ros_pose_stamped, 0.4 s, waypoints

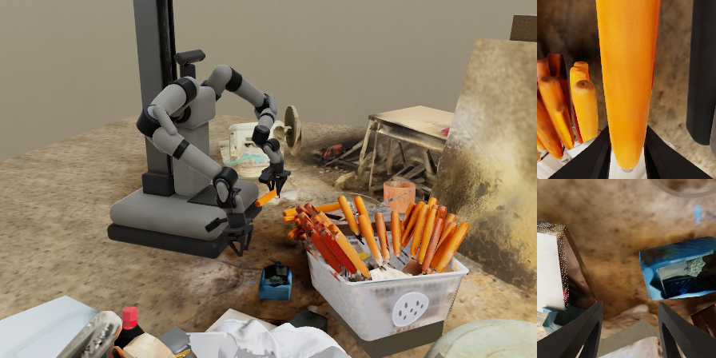R 356 -379 190, 18 0 -98, 1 100 0, 44. L 317 64 221, -5 2 -100, -99 16 5, 25. Camera 897 -1664 941, -31 89 -34, 94 33 0
right_pose: {position: {x: 0.3560, y: -0.3794, z: 0.1895}, orientation: {x: 0.006, y: 0.996, z: 0.002, w: 0.088}}
right_gripper: {position: 0.0435}
left_pose: {position: {x: 0.3171, y: 0.0637, z: 0.2207}, orientation: {x: 0.648, y: -0.761, z: -0.024, w: 0.013}}
left_gripper: {position: 0.0248}

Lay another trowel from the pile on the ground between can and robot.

right_pose: {position: {x: 0.3560, y: -0.3794, z: 0.1895}, orientation: {x: 0.007, y: 0.996, z: 0.001, w: 0.088}}
right_gripper: {position: 0.0440}
left_pose: {position: {x: 0.2752, y: -0.0453, z: 0.1994}, orientation: {x: 0.650, y: -0.759, z: -0.042, w: -0.024}}
left_gripper: {position: 0.0000}
